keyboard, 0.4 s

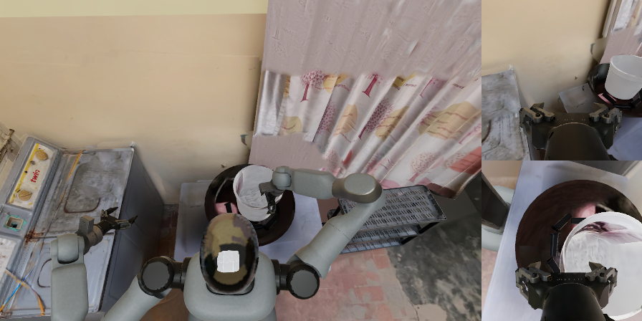R 146 1275 592, -19 98 3, -24 -8 97, 102. L -473 1113 480, 31 60 74, 92 -1 -38, 102. Camera 1560, 2 83 56, 100 -2 0

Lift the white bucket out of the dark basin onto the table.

R> f12 w2 x40
